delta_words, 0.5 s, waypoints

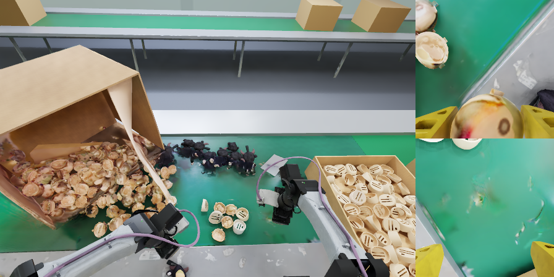R 296 746 351, 0 97 22, 24 -22 95, 74. L -123 787 236, 14 97 19, 70 4 -71, 50. Camera 907, 2 72 70, 100 -3 0

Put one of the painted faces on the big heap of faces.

R left 120 down 26 near 28 tipnear 1 ccw 29 tipright 4 open 3 L left 152 up 2 away 63 tipaway 3 ccw 33 tipright 2 close 28
